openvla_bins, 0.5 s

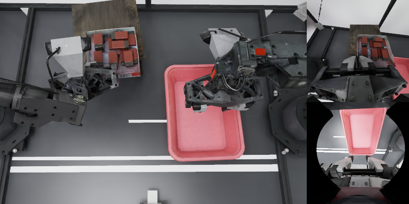R 138 13 596, -2 39 92, 100 -4 4, 49. L -168 -95 658, -10 -51 85, 99 -14 4, 2. Camera 795, 1 -29 -96

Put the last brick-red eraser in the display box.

128 128 128 128 128 128 219 113 88 141 128 129 125 0
